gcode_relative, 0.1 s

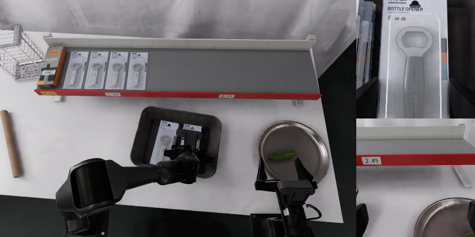R 184 -282 179, 98 7 -20, 7 -100 1, 98. L 239 -17 46, 48 -3 -88, -8 -100 -1, 68. Camera 1 -5 881, 40 4 -92, 7 -100 -1

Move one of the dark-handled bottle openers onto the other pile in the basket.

T2 G91 G1 X0.1 Y0.0 Z-0.9 A0.0 B0.0 C0.0 S61.5
